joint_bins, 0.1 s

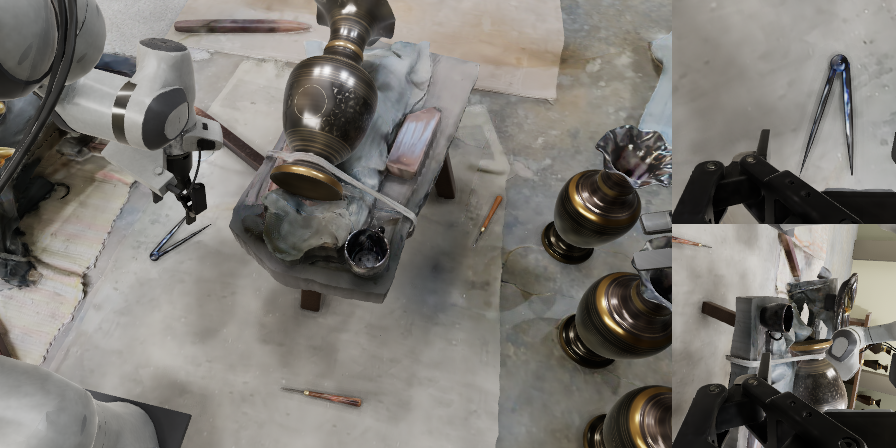R joints -12 -19 -25 -141 38 77 -51, 300 -302 470, -12 90 -42, -10 41 91, 86. L joints -2 25 8 -133 7 141 20, 427 378 109, -30 12 -95, 38 93 0, 87. Camera 3 -46 899, 51 11 -86, 22 -98 0

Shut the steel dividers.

128 128 128 128 128 128 128 247 129 130 128 129 128 130 130 253
